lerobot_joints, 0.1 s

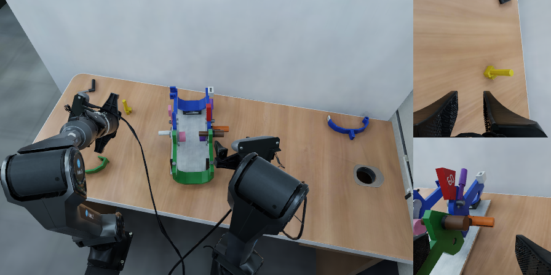R joints -29 90 -14 -68 -61 34, 300 -100 101, 79 53 -33, 47 -85 -23, 90. L joints 18 80 -31 -44 7 -23, 319 253 83, 65 15 -74, 76 -15 64, 28. Camera -178 -117 807, 56 11 -82, 20 -98 1
{"right_j1.pos": -28.7, "right_j2.pos": 90.2, "right_j3.pos": -14.2, "right_j4.pos": -67.6, "right_j5.pos": -61.4, "right_j6.pos": 33.9, "right_grip.pos": 98, "left_j1.pos": 18.4, "left_j2.pos": 79.9, "left_j3.pos": -31.4, "left_j4.pos": -43.5, "left_j5.pos": 6.9, "left_j6.pos": -23.2, "left_grip.pos": 30}

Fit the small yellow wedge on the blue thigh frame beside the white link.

{"right_j1.pos": -28.7, "right_j2.pos": 90.2, "right_j3.pos": -14.2, "right_j4.pos": -67.6, "right_j5.pos": -61.4, "right_j6.pos": 33.9, "right_grip.pos": 100, "left_j1.pos": 21.7, "left_j2.pos": 81.0, "left_j3.pos": -34.0, "left_j4.pos": -48.1, "left_j5.pos": 14.3, "left_j6.pos": -27.8, "left_grip.pos": 31}
